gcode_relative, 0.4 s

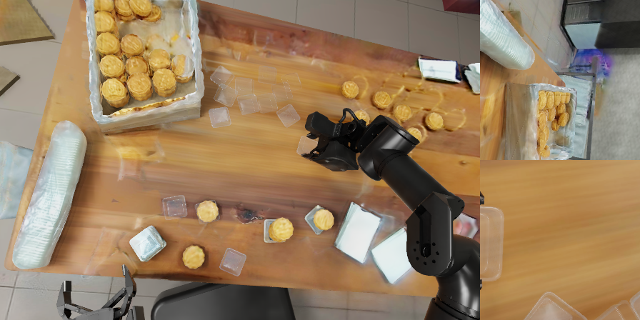R 556 -420 63, 20 24 -95, 77 -64 0, 61. L 463 227 232, 96 -15 -25, -15 -99 2, 105. Camera 481 37 948, 12 -25 -96, -37 -91 19

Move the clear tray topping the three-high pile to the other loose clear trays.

T1 G91 G1 X13.1 Y-2.0 Z-17.1 A0.0 B0.0 C0.0 S58.6
